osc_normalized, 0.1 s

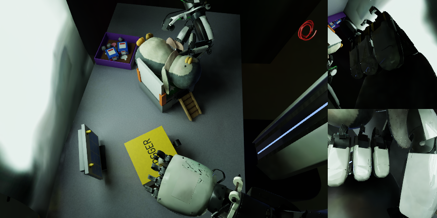R 407 -127 95, 34 14 -93, 75 -64 18, 16, tips 42 93 67, 45 51 72, 24 75 5, 38 73 -10, 51 70 -25. L 438 283 188, 7 -74 -67, 93 -19 31, 35, tips 34 -100 76, 37 -39 78, 22 -73 12, 37 -72 -1, 51 -71 -14. Camera 461 380 678, 1 -46 -89, -100 -2 0

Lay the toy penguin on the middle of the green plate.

[-0.001, 0.001, -0.022, -0.004, 0.000, -0.001, 1.00, 0.000, -0.006, -0.002, -0.001, 0.010, -0.004, 0.000, 0.000, 0.000, 0.000, 0.000, 0.000, 0.000, 0.000, 0.000, 0.000, 0.000, 0.000, 0.000, 0.000, 0.000, 0.15, 0.000, 0.000, 0.000, 0.000, 0.000, 0.000, 0.000, 0.000, 0.000, 0.000, 0.000, 0.000, 0.000, 0.000, 0.000]
